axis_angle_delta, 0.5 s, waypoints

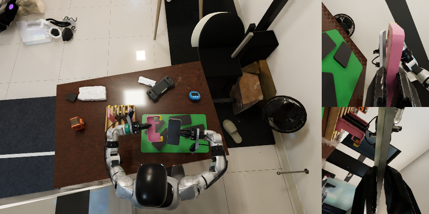R 277 -122 194, 14 99 -10, -46 15 88, 8. L 313 44 216, 13 -99 10, -57 1 82, 10. Camera 73 -29 1151, 35 1 -94, 0 -100 -1

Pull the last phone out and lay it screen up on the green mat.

right position: -1.4 -4.4 -2.1; rotation: 0.03 0.44 -0.90 22.2; gripper: 0.0
left position: 2.4 6.7 3.4; rotation: 0.13 -0.47 0.87 36.7; gripper: 0.0
